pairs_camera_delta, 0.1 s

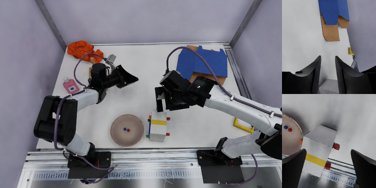R 117 59 754, -23 11 97, 97 -11 24, 84. L -34 -75 854, 78 -37 51, 47 -20 -86, 27. Camera 855, -2 -50 -86

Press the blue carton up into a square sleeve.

R: position x=-3 y=-29 z=+26 rotation rx=+8.8 ry=-7.6 rz=-7.3 grip=+1 | L: position x=+0 y=+0 z=+0 grip=+1
